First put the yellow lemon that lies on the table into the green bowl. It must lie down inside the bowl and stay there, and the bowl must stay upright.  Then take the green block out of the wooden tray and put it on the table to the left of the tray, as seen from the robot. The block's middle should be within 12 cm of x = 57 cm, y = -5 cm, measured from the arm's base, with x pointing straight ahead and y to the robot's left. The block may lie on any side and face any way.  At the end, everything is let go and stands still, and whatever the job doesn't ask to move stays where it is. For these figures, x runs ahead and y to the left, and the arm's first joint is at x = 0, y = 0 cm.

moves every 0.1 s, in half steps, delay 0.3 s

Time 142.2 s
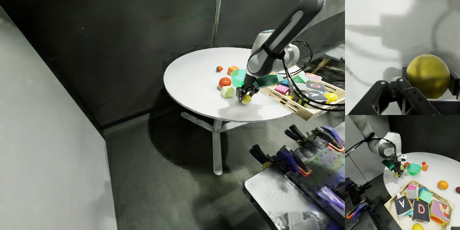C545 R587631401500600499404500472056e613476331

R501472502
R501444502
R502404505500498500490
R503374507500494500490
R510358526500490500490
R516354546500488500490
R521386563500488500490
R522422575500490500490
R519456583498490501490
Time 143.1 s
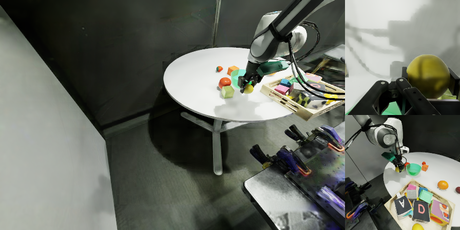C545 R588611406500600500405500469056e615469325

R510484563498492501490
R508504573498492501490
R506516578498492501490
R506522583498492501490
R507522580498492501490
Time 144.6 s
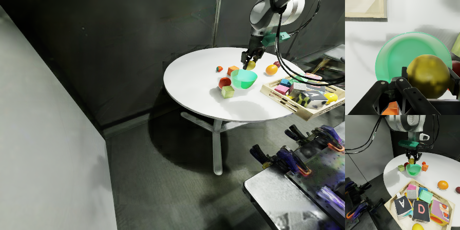C545 R596598435500600500408500460056e619476332

R496518519
R496516515
R494516511
R495514509
R494514507
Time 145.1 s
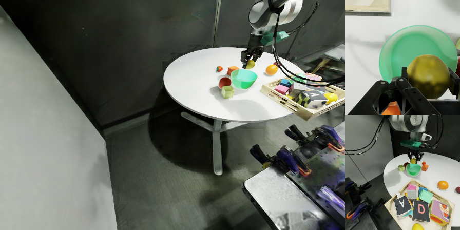C545 R597599438500600500408500460056e619478334

R494514507
R496514506
R495510504
R497506503
hold
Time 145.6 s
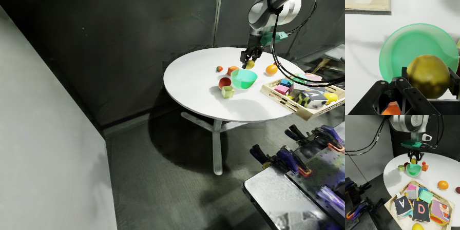C545 R596600439500600500409500459056e619479335

hold
R499496498
R498498496
R500498496
R500498496
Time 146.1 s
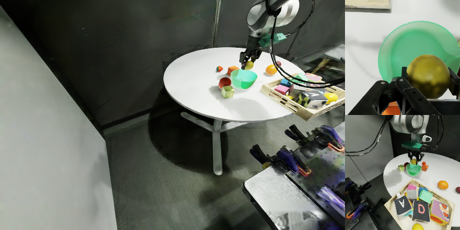C545 R596601439500600499409499459056e619480337

R500498496
R500498496
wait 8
R503528501
R503556507
R503562512
R502584519
R502594523
R502596525
R503590527
R502566530
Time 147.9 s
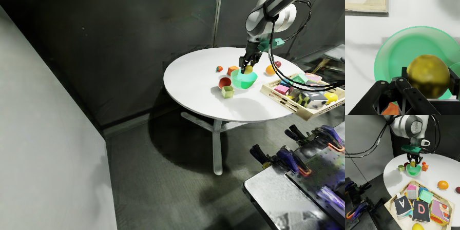C545 R596610437500600497409499459056e619483339

R501554532506498499490
R501546532506498499490
R501544532506498499490
R502542530
R502540530
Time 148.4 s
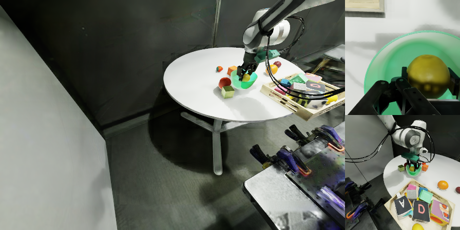C545 R596621437499600497409498459056e618489342

R502538530
R502538530
R502536530
R504534529
R503528527
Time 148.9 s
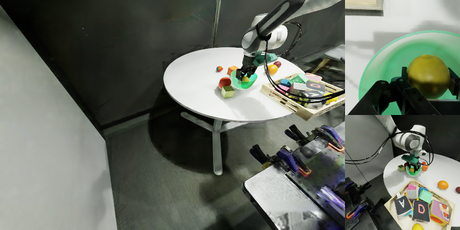C545 R596626437499600497409498459056e618491344

R503524527
R503520527
R503518527
R503516527
R503516527
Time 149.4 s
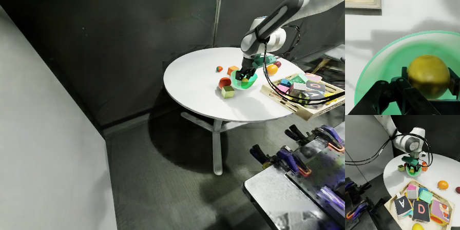C545 R596627437499600497409498459056e618493345

R503516523
R503514516
R502508510
R502502505
hold
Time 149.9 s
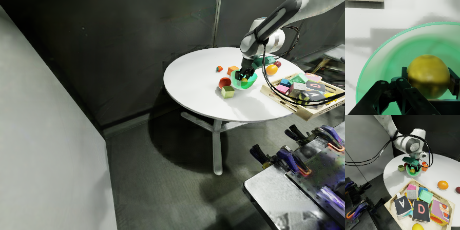C545 R596629440499600499409499459056e618495346

R501494497
R500496496
R499496494
R499496494
R500496496
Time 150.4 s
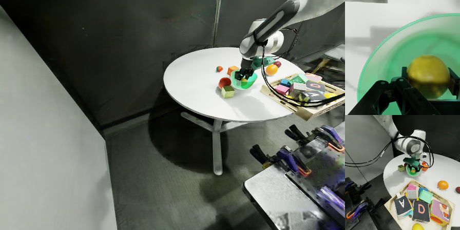C545 R596630441500600500409500458056e617496347

R502496495
R502496495
R502496495
R500496496
R500496496
R500496496
R500496496
R499496494
R499498494
R501498493
R500500496
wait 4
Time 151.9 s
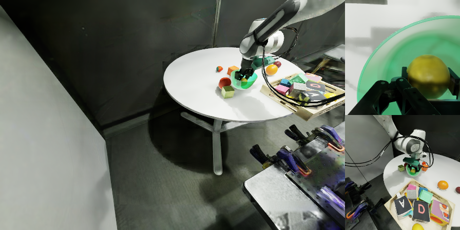C545 R597630441500600500409500459056e617496346

R500500500500500500514
R500500500500500500509
R500500500500500500509
hold
hold
hold
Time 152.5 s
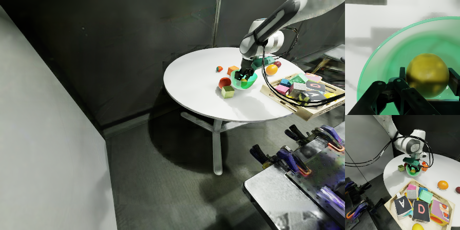C545 R597630441500600500409500459065e617496346

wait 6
R500474500
R500448500
R500410500
R499380498
R508360492
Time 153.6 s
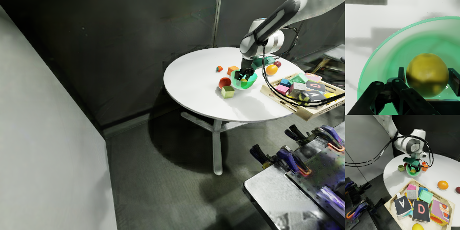C545 R597626441500600500409500459064e618492344

R516352486
R546364475
R574378469
R594418465
R599450463
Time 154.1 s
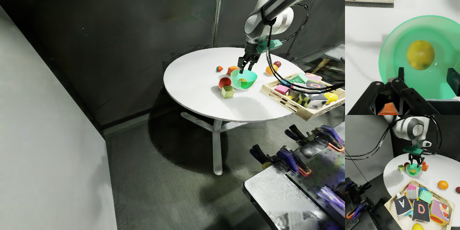C545 R598603441501600500409501459064e620482338

R598476463
R562492472
R558498479
R562500481502496504500
R575500482504496505500
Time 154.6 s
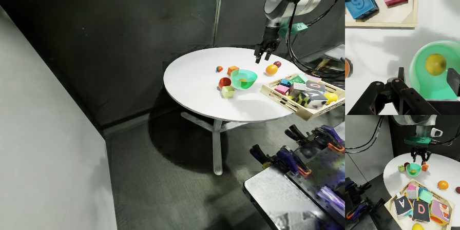C545 R617592435502600499408501461064e626472330

R559500489504496505500
R561498490505496507500
R563498490507494506500
R573498487507494506500
R556498493507496506500
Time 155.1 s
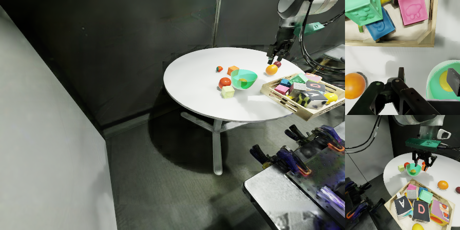C545 R630592430503600497408501461064e630469327

R560498493507496506500
R558498494507496506500
R560498493507496506500
R557498496507496506500
R537498504508496508500
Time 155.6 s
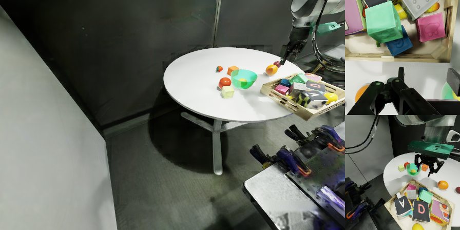C545 R644592426503600497408501460064e634467324

R527498506508496508500
R521498508507496506500
R521498508507496506500
R522498510507496506500
R520498511509496505500
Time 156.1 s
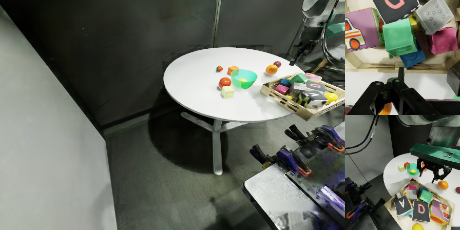C545 R652592423502600496408500461064e636467323

R518498512509496505500
R516498512509496505500
R516498512507496506500
R513496514507496506500
R508496514507496506500
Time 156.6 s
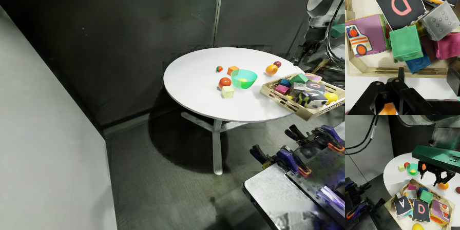C545 R656592422502600497408500461064e637466322

R503496516506496504500
R498498516506496504500
R498498516506496504500
R498498516506496504500
R498498516506496504500
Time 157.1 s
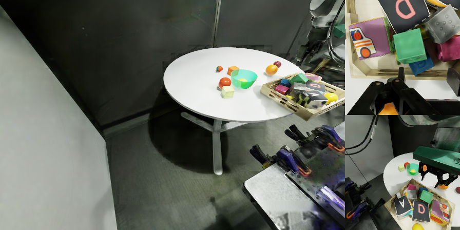C545 R657592421502600497408500460064e638466322

R500498511505498502500
R501500508
R502500504
hold
hold
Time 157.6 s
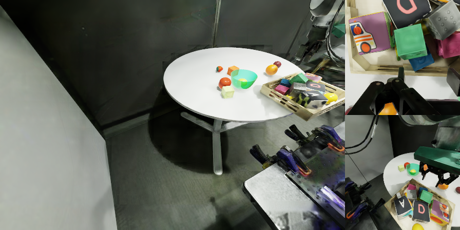C545 R657592423500600500409500459064e638466322

hold
R508512494502492505507
R517522488507486512507
R528536479510478517506
R534546474514472522500
R527556477515468524500
R517562484515466524500
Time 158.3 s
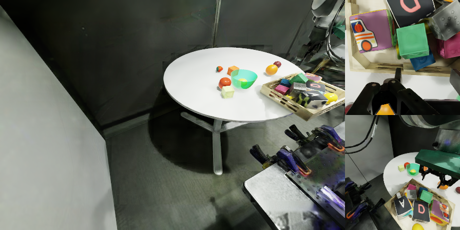C545 R659594422495600503411497454072e640466322

R505550496512474517500
R493550505507482512500
R486544513505490507500
R482542514502494505500
R484540514502496504500
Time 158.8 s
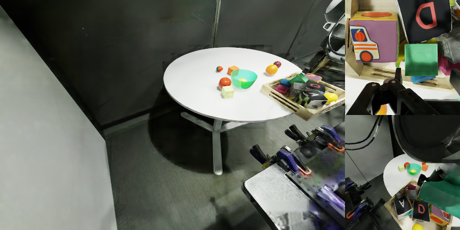C545 R665603417482598509422491438072e647468322

R487536515
R489532514
R489528516
R489528516
R489528516
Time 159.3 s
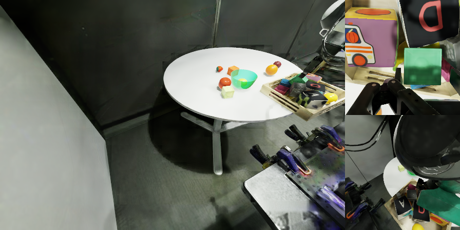C545 R663608418481598509423491437072e649470325

R492522517
R492516517
R494512516
R495508518
R495508518
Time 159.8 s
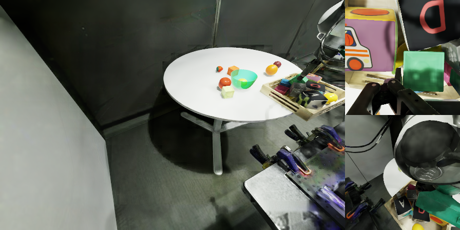C545 R663611417481598509423491437072e649472326

R494508516
R497508512
R499506507
R502502504
hold
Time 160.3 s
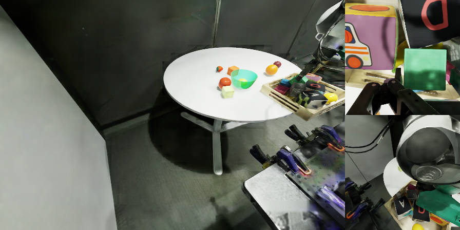C545 R662612419480597509423490436072e650472327

hold
R498496496
R498498496
R498498496
R498498496
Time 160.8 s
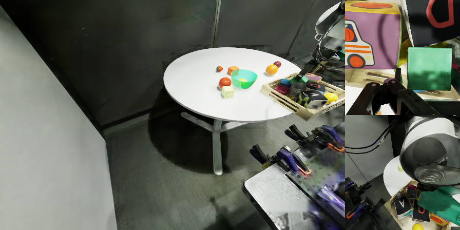C545 R662613420479597509423490436072e650473328

R498498496
R498498496
R498498496
R498498496
R498498496
R498498496
R498498496
R498498496
R498498496
R498498496
R499498498500500500460
R501498497500500500460
R501498497500500500460
R499498498500500500460
R501498497500500500460
R501498497500500500460
R501498497500500500460
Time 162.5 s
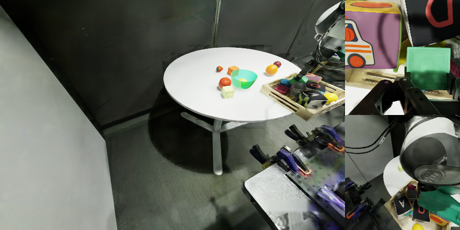C545 R662613420479597509423490436049e650473327

R501498497
R501500497
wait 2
R505476498
R511454495
R513418490
R515390485
R476388471497500493490
R438396458493500488490
